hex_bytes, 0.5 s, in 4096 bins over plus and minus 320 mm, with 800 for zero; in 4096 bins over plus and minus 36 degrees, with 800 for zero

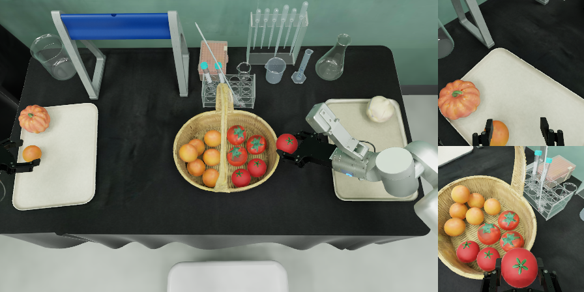R 156 722 275, -63 62 46, 59 0 80, 49. L -508 759 271, 48 71 51, 73 0 -68, 70. Camera 857, -2 93 35, 100 2 0

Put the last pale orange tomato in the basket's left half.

800800800800800801E367317467E082C8017B1003
